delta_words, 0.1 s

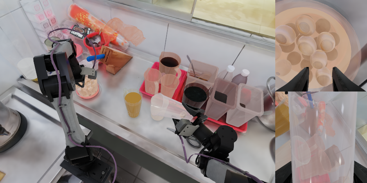R 165 560 331, -59 1 81, 44 -83 33, 68. L -301 682 580, 7 100 -1, 11 -2 -99, 29. Camera 767, 0 79 61, 100 0 0

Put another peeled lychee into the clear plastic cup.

R right 0 close 2 L left 1 down 18 away 4 tipaway 0 open 1
